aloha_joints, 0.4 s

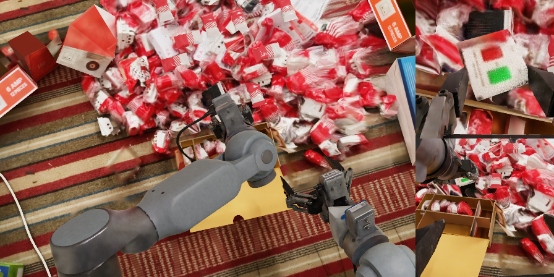R joints -114 73 27 124 13 -15 4, 302 -207 228, 81 12 -58, 13 -99 -1, 101. L joints 22 -88 59 -64 -101 -7 -59, 502 -110 87, 56 -4 -82, 15 -98 15, 57. Camera 139 50 1328, 24 -8 -97, -30 -95 0
[0.378, -1.531, 1.036, -1.116, -1.757, -0.117, -1.034, 0.56, -1.991, 1.270, 0.476, 2.156, 0.221, -0.254, 0.063, 1.00]

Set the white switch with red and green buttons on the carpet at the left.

[0.364, -1.271, 0.952, -1.445, -1.743, -0.049, -1.097, 0.15, -1.991, 1.270, 0.476, 2.156, 0.221, -0.254, 0.063, 1.00]
